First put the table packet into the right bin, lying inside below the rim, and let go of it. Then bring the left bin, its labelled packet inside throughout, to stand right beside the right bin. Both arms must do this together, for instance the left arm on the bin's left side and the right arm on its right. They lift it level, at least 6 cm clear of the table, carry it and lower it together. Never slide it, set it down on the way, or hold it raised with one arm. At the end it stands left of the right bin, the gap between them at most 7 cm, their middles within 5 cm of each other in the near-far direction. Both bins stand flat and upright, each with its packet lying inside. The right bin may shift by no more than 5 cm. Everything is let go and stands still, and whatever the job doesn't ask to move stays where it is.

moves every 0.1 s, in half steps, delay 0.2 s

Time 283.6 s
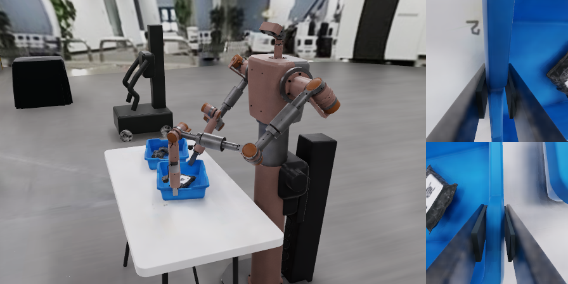C519 R467702724451584477488520597020e507675814 L455704646498598521490479597019e535637605

R503500499500500500516 L498502499499500502517
R501500498500500500516 L498502499499500502517
R500500500498504499506 L500500500500498500506
L499498504
L499498504
hold
R499488502 L500488500
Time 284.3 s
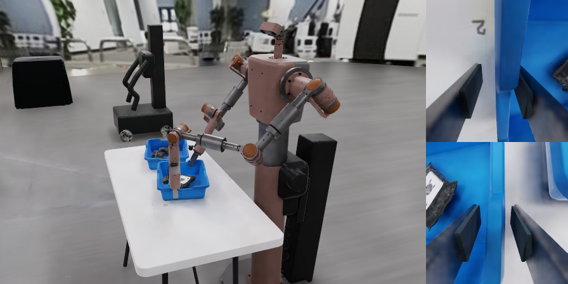C519 R468702723452584477488520597031e507675814 L456705645498598520490480597031e535637605

R498476506 L499476496
R498472506 L499472496
R499472504 L500472494
R499472504 L500472494
R499472504 L499472496
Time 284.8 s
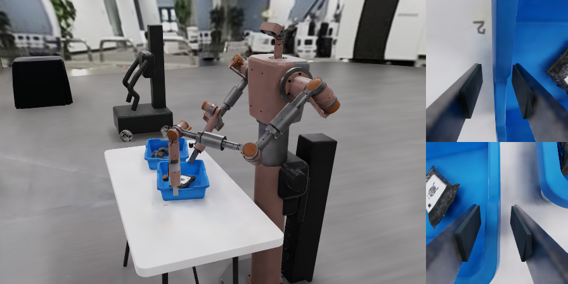C519 R468697725452585478489520597031e505675813 L456700644498598520490480597031e535636604

R499470504 L499472496
R499472504 L499472496
R499472502 L499472496
R499472502 L499470497
R500472500 L499472497
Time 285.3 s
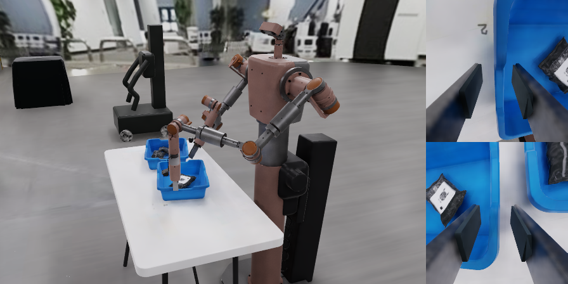C519 R468691726452585478489520597031e503674811 L456693643498598520490480597031e534634602

R498484499e503500491 L498484499
R498494499e508504496 L498496499
hold
hold
hold
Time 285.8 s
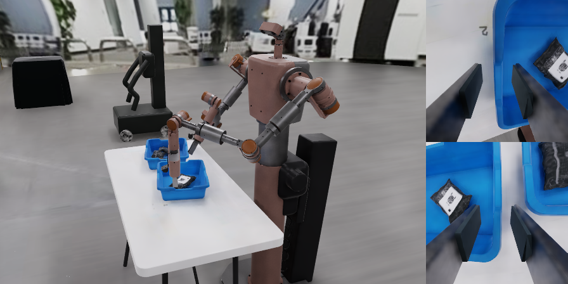C519 R468687726452584477489520597031e503673809 L456690643498598520490480597031e533632602

hold
hold
hold
hold
hold
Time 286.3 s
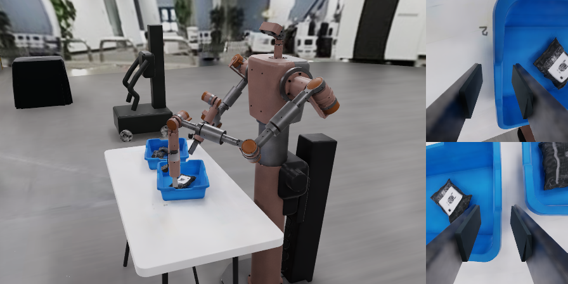C519 R468687726451584477489520597031e503673809 L456690643498598520490480597031e533632602

hold
hold
hold
hold
hold
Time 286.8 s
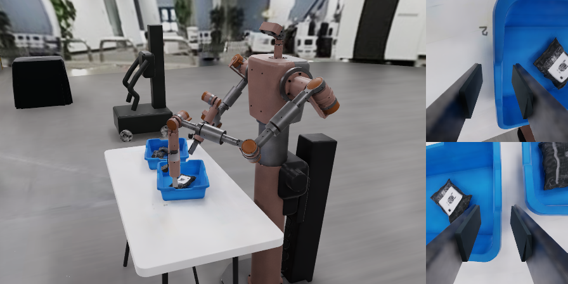C519 R468687726451584477489520597031e503673809 L456690643498598520490480597031e533632602

hold
hold
hold
hold
hold
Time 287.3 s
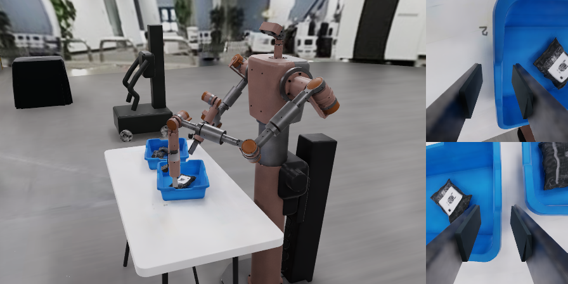C519 R468687726451584477489520597031e503673809 L456690643498598520490480597031e533632602

done
